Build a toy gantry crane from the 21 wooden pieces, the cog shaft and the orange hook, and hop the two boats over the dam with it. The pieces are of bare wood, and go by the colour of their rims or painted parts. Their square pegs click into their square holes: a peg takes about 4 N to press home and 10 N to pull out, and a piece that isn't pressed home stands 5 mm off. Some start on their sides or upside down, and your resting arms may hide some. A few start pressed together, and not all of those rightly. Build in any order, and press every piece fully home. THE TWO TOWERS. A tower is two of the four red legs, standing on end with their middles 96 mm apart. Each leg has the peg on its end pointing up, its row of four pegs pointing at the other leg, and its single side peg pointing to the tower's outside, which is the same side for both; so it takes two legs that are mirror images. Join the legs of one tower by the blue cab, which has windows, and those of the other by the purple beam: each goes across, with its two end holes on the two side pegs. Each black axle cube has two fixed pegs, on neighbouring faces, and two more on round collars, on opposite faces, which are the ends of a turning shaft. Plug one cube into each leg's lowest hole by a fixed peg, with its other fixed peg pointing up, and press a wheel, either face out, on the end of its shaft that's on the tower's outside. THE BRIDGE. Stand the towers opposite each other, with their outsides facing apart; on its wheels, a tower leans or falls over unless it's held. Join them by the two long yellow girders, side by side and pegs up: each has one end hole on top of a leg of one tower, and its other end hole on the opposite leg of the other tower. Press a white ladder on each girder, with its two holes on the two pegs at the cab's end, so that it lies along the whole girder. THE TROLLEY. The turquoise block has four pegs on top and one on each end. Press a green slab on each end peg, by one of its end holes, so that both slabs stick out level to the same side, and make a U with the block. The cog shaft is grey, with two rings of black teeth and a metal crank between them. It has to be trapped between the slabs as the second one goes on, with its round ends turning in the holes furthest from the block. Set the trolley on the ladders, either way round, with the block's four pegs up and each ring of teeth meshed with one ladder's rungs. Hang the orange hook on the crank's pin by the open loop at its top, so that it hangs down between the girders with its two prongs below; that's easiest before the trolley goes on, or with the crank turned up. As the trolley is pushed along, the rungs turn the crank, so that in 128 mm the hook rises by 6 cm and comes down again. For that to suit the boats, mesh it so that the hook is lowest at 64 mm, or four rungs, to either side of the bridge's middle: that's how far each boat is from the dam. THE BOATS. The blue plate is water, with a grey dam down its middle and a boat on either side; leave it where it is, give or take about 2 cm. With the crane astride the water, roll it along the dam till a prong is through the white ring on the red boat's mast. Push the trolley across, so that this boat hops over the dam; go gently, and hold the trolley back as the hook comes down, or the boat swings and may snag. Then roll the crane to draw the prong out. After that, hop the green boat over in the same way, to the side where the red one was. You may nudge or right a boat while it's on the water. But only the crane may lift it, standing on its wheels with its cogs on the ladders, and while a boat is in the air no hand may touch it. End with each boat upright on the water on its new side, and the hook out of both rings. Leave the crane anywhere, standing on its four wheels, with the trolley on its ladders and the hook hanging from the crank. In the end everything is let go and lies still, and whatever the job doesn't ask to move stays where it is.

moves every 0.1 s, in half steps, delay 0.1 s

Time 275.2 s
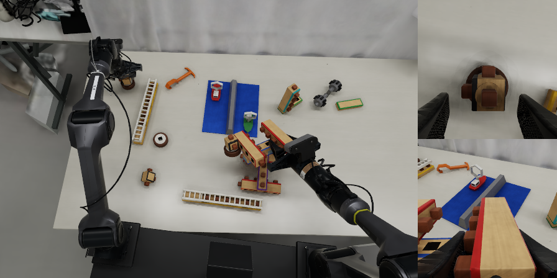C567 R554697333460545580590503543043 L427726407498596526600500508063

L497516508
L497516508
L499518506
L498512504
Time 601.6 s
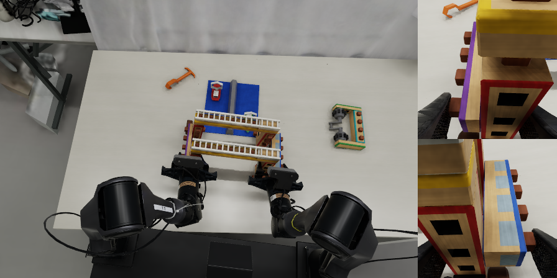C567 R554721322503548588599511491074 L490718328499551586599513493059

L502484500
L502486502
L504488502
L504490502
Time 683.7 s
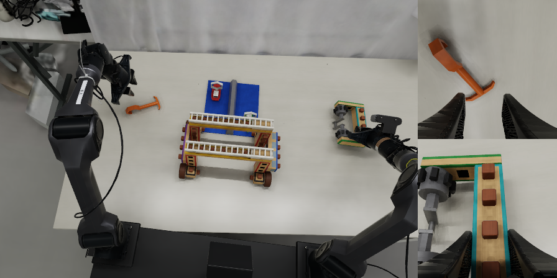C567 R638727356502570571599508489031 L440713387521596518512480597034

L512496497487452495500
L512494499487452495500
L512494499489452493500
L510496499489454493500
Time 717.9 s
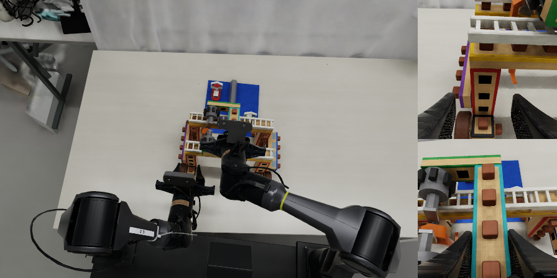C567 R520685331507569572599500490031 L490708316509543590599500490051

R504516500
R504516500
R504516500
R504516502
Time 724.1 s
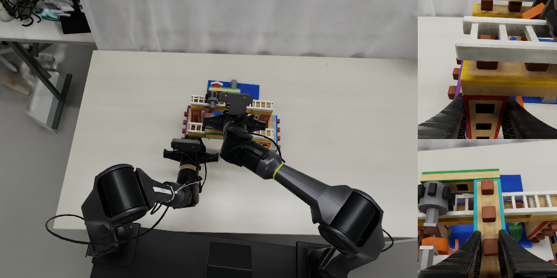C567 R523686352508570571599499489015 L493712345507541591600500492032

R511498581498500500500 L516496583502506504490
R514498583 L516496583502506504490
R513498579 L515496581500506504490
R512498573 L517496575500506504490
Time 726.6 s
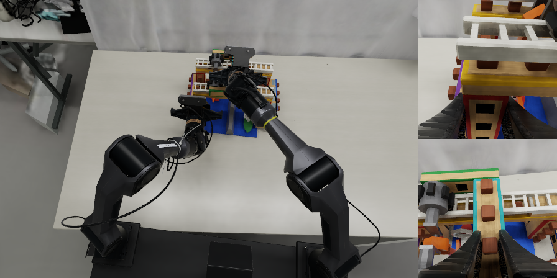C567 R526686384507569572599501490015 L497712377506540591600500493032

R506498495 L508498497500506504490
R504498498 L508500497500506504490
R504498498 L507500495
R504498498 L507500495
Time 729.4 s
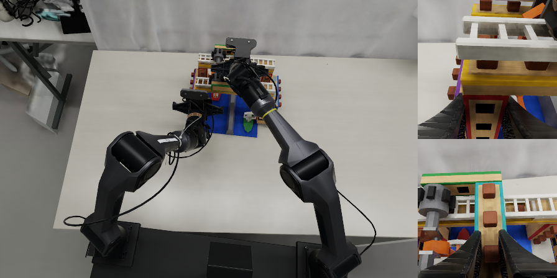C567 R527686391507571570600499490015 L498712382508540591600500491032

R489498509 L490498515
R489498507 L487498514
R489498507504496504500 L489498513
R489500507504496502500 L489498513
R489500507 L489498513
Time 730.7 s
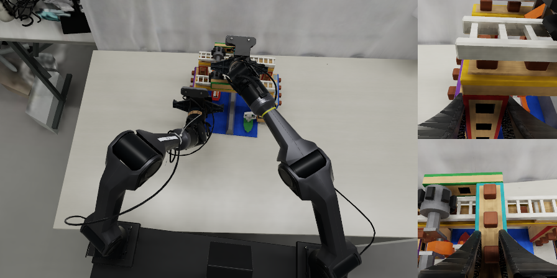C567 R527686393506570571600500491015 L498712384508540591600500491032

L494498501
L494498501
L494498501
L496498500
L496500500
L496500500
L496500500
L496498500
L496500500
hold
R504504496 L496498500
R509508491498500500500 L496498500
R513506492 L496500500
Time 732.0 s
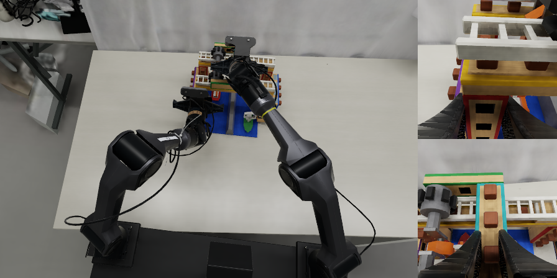C567 R527686393506569572600500492015 L498712384508540591600500491032

R519506494 L498500502
R528506495
R532506494496504498500
R536506496496506498500
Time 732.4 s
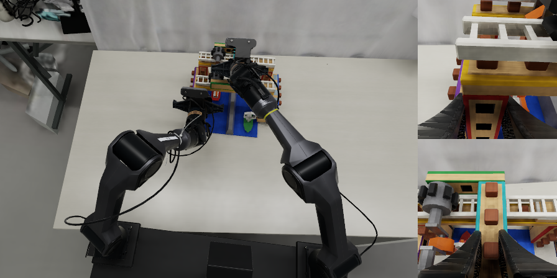C567 R527686392504569572600500494015 L498712384508540591600500491032

R542506497496506498500
R546506499496508498500
R552506498496508498500
R556506500494510499500
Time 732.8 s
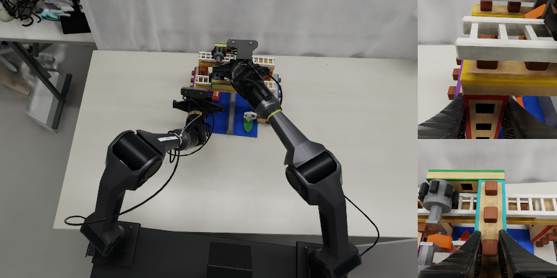C567 R527686391502569573600501496015 L498712384508540591600500491032

R558506499494510497500
R561506501494510497500
R564506501496510496500
R567506502495510494500
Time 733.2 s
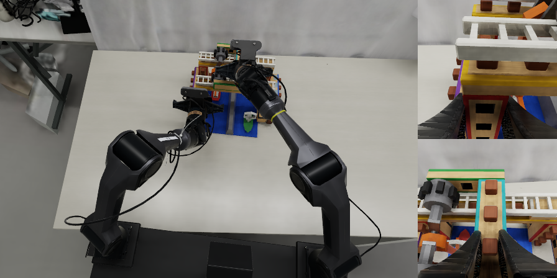C567 R529686390500568573600503497015 L498712384508540591600500491032

R569506502495512494500
R575506502493512495500
R579506501493514493500
R583506501491514493500
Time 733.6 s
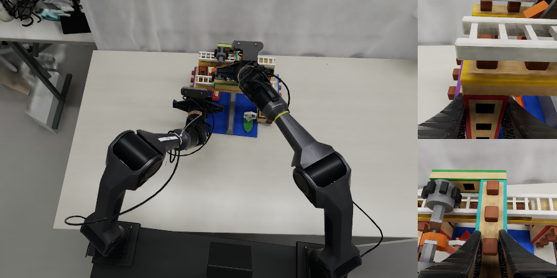C567 R530686390498568574600504498015 L498712384508540591600501491032

R587506500491514493500
R579506501493512493500
R571506502493512493500
R571506502495512493500
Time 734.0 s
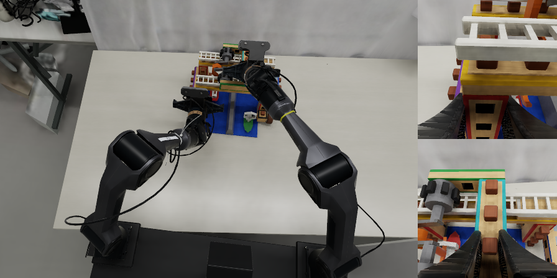C567 R534686390500568573600504497015 L498712384508540591600501491032

R575506502493512493500
R579506501493512493500
R585506500493514493500
R583506503493514493500
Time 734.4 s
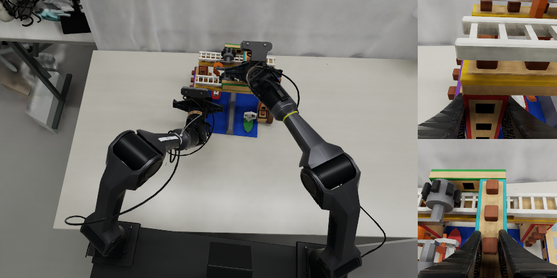C567 R537686390499568573600504497015 L498712384508540591600501491032

R579504503495512493500
R577504501495512493500
R575506502493512493500
R575506502493512495500
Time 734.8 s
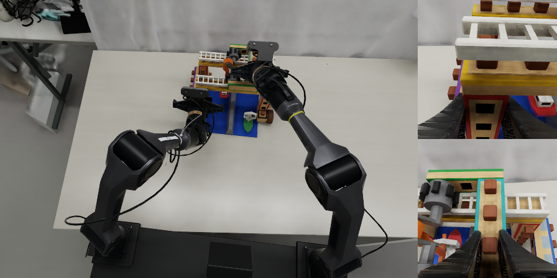C567 R541686390501569573600503496015 L498712384508540591600501491032

R572506500495510494500
R570506498495510494500
R568504500495510494500
R570506500493510495500
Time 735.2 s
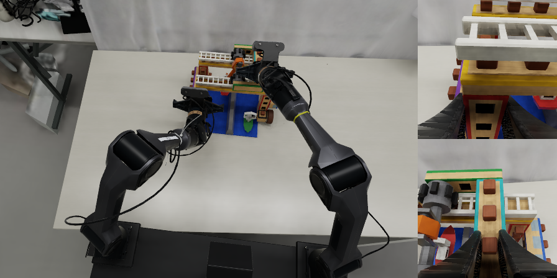C567 R544686389501568573600503496015 L498712384508540591600501491032

R572506500493510495500
R574506500495510494500
R580504499495512494500
R584504498493514493500
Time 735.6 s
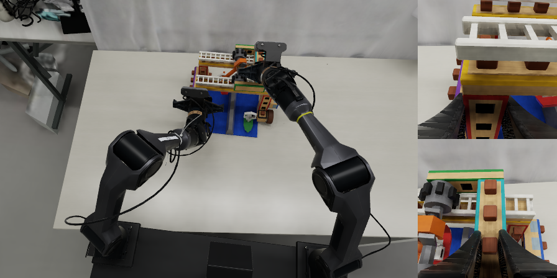C567 R545686389499568574600504498015 L498712384508540591600501491032

R590504498493516493500
R592504497491516491500
R598504497491516491500
R602504498491518491500
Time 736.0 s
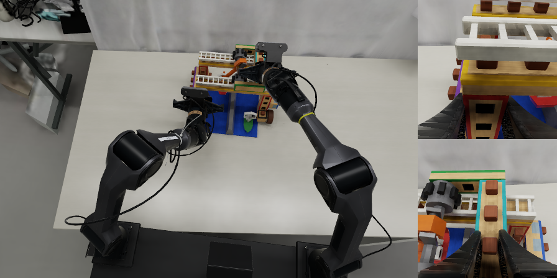C567 R545686389497567574600505500015 L498712384508540591600501491032

R604504498491518491500
R604504498491520491500
R604504498491520489500
R602504498491520489500
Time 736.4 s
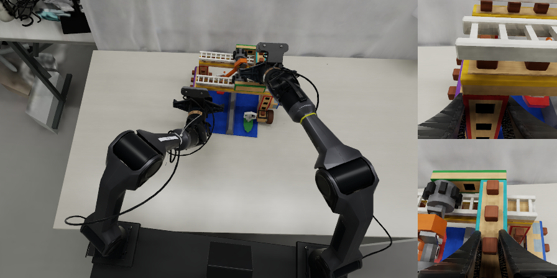C567 R545686389496567574600506501015 L499712384509539592600501490032

R602504498491520489500
R602504498491520489500
R602504498491520489500
R603504500491520489500
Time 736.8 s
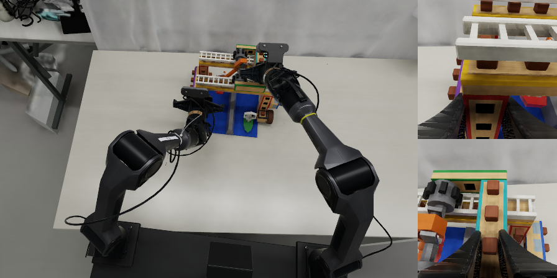C567 R545686389496567574600506501015 L499712384509539592600501490032

R603504500491520489500
R602504498491520489500
R603504500491520489500
R603504500491520489500
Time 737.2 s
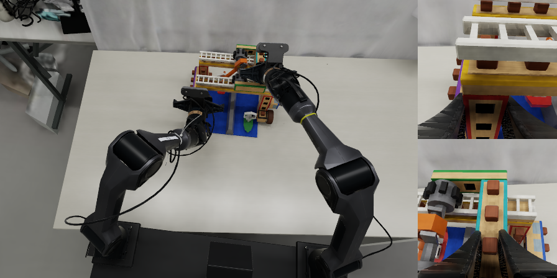C567 R545686389495567574600506501015 L499712384509539592600501490032

R603504500491520489500
R602504498491520489500
R603504500491520489500
R500500500500500500500
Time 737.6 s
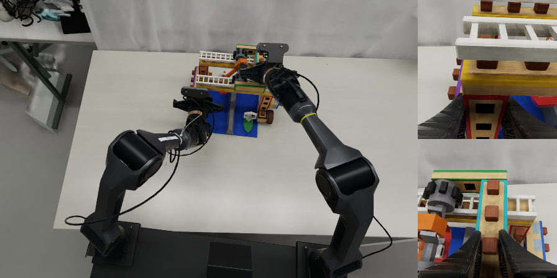C567 R545686389495567574600506501015 L499712384509539592600501490032

hold
R514500500
R516500500
R516500500
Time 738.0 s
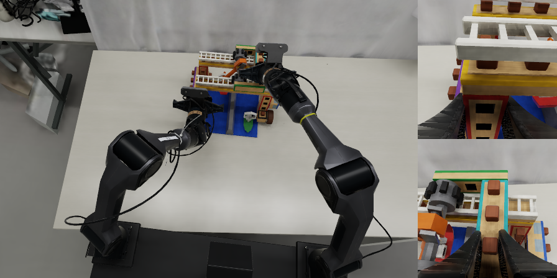C567 R544686389495567574600506501015 L498712384508540591600501491032

R516500500
R516500500
R516500500
R514500500
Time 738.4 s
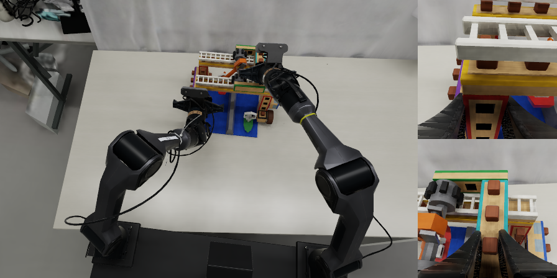C567 R544686389495567574600506501015 L498712384508540591600501491032

R514500500
R514500500
R514500500
R512500501
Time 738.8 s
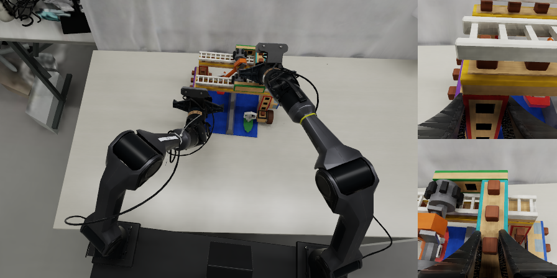C567 R545686389495567574600506501015 L498712384508540591600501490032

R510500501
R508500501
R508500501
R508500501
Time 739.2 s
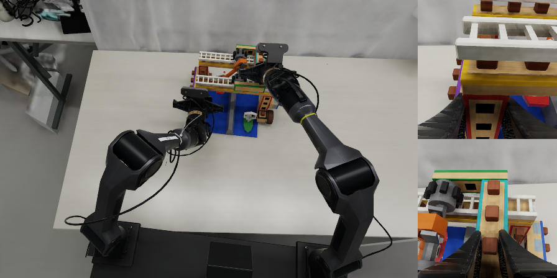C567 R545686389495567574600506501015 L498712384508540591600501490032

R508500501
R506500501
R506500501
R506500501
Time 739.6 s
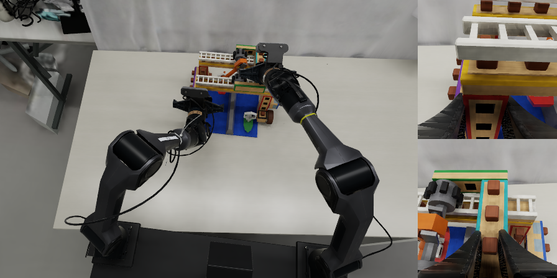C567 R545686389495567574600506501015 L498712384508540591600501490032

R506500501
R506500501
R506500501
R506500501
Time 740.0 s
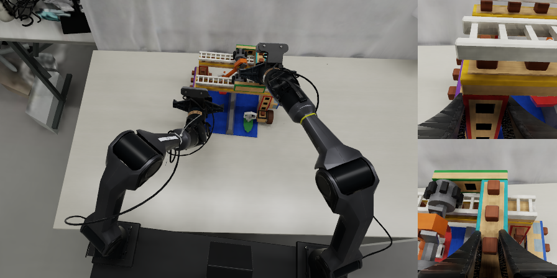C567 R545686389495567574600506501015 L498712384508540591600501490032

R506500501
R504500502
R504500502
R504500502
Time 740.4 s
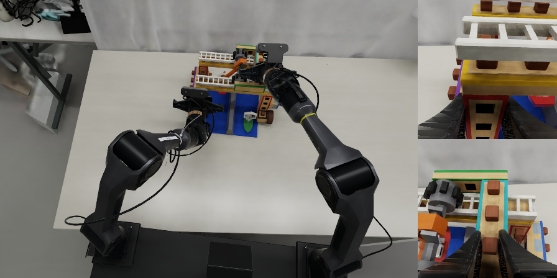C567 R545686389495567574600506501015 L498712384508540591600501490032

R504500502
R504500500
hold
hold
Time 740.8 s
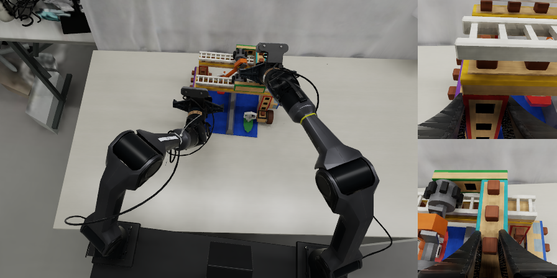C567 R545686389495567574600506501015 L498712384508540591600501490032

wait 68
R503502506493512493500
R501506510488524485500
R499506508491522489500
R494504505495512493500
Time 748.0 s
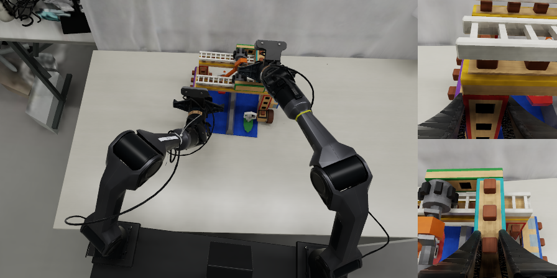C567 R545686389505571570600501491015 L499712384509540591600500491032

R491506505
R487504506
R483504506
R479504506
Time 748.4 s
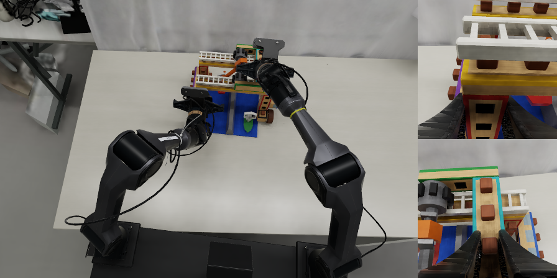C567 R545686390508572569599500489015 L499712384509540591600500491032

R477504507
R475504507504496500500
R475504507504494500500
R475504507504494500500
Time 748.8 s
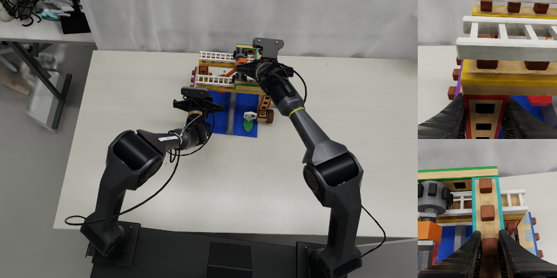C567 R545686390509572568599499488015 L499712384509540591600500491032

R473504507504494500500
R473504507504494500500
R471504507506494499500
R472504505504494502500
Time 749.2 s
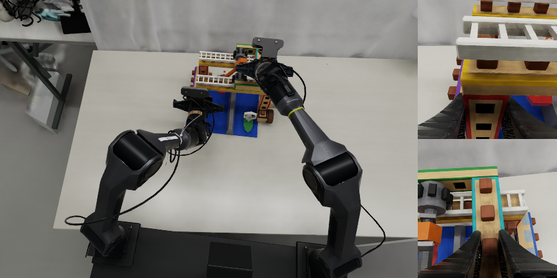C567 R545686390510572569599498488015 L499712384509540591600500491032

R472504503502494502500
R468502504502494504500
R466502502502494504500
R462504500502494504500
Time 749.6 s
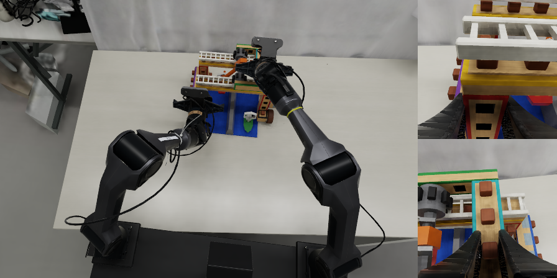C567 R545686391510571569599498487015 L499712384509540591600500491032

R456504499502494504500
R452502499500494504500
R445502498500494504500
R439502495500492504500
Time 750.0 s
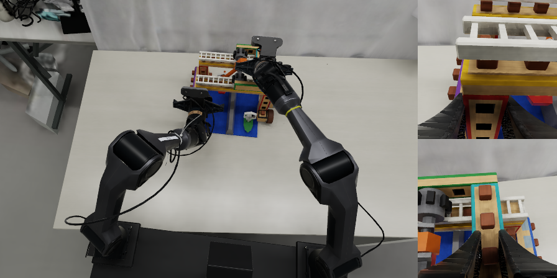C567 R546686392512571569599497486015 L499712384509540591600500491032

R433502494500490504500
R427502492501490506500
R423502493501490506500
R421502493503488506500
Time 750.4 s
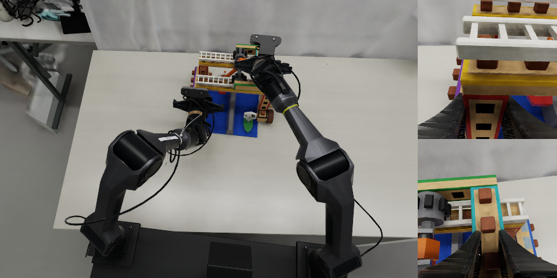C567 R545686393514571569599496484015 L499712384508540591600501491032

R416502491503488508500
R414502492503488508500
R412502490501488508500
R412502490501486508500
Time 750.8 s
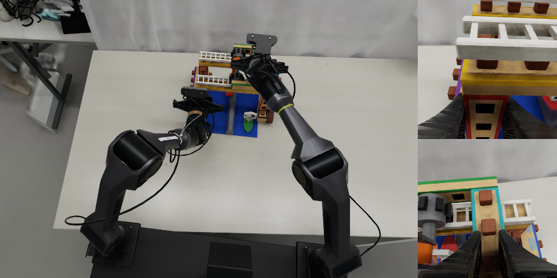C567 R542686394515571569598496483015 L499712384508540591600501491032

R412502488501486508500
R414502488501486508500
R416502487501486508500
R418502487501486508500
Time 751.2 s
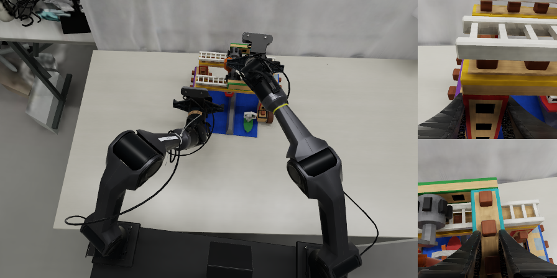C567 R540686395515571569598496483015 L499712384508540591600501491032

R420502485501486508500
R422502485501486508500
R424502485501486508500
R426502486501486508500
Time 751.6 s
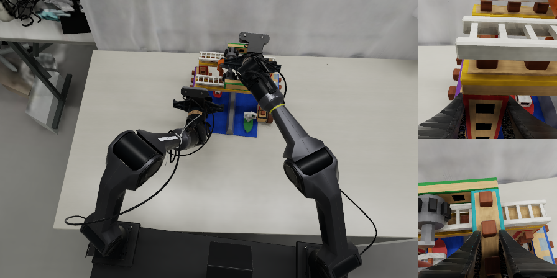C567 R537686395515571569599496484015 L499712384508540591600501490032

R430502486501486508500
R434500485501486508500
R434500485501486508500
R434502485501486508500
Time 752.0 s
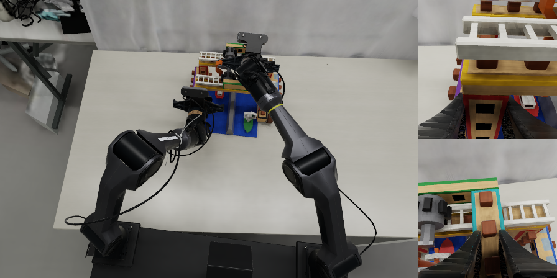C567 R537686395515570569599496484015 L499712384508540591600501490032

R434502485501486508500
R434500485501486508500
R440500487501488508500
R457500491501492506500
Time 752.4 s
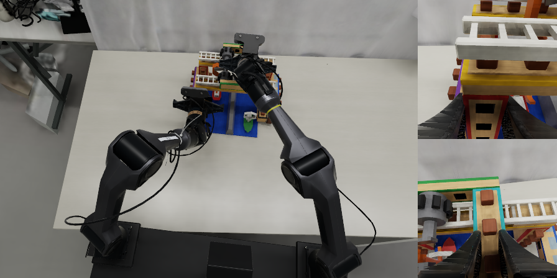C567 R531686394510571570599498487015 L498712384508540591600501490032

R479502494
R494500499
hold
hold
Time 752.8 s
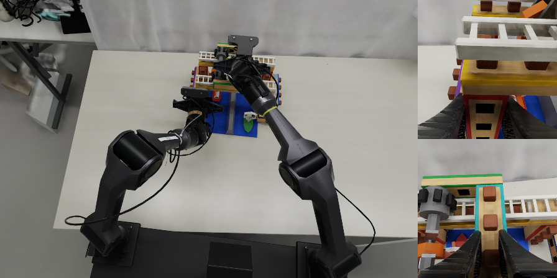C567 R529686393508571570599499489015 L498712384508540591600501491032

hold
R502500502 L500498502
R504498504 L502498502
R511500505 L503498506
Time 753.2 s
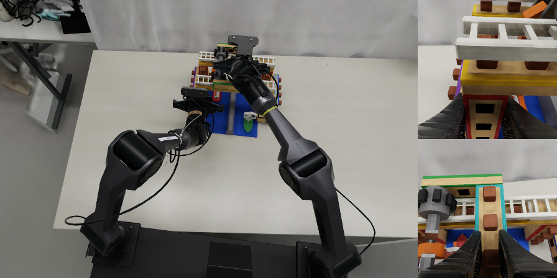C567 R529686393508571570599499489015 L498712384508540591600501491032

R517500506 L505498507
R519498508 L505498507
R519498506 L507498509
R517498504 L507498507
